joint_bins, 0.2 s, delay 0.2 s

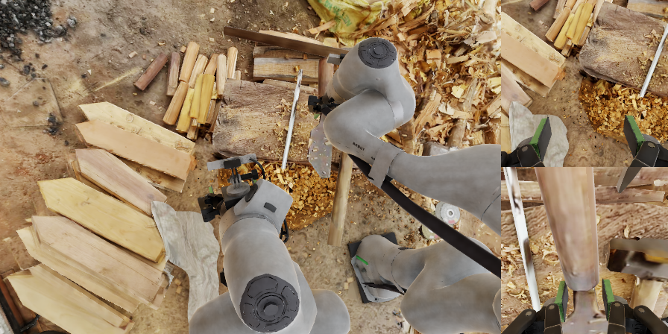R joints 34 2 -19 -129 -1 126 37, 487 -67 194, -7 -5 -100, -36 -93 7, 44. L joints 5 -62 6 -161 1 125 10, 343 251 378, 44 0 -90, 1 -100 1, 88. Camera 328 275 1031, 7 -11 -99, -23 -97 9

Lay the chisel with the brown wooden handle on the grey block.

128 132 128 126 130 134 127 10 128 128 128 128 128 128 128 255
